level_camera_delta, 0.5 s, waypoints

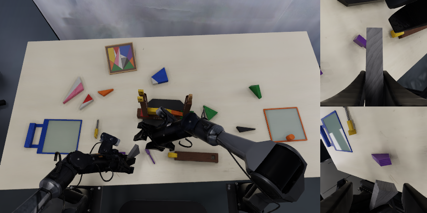R -68 777 178, -74 67 -7, 65 68 -33, 53. L -115 805 119, 61 77 19, 76 -50 -41, 15. Camera 907, -1 93 37, 100 1 0

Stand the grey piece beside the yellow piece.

R501501501500500500501 L493501486544551520485
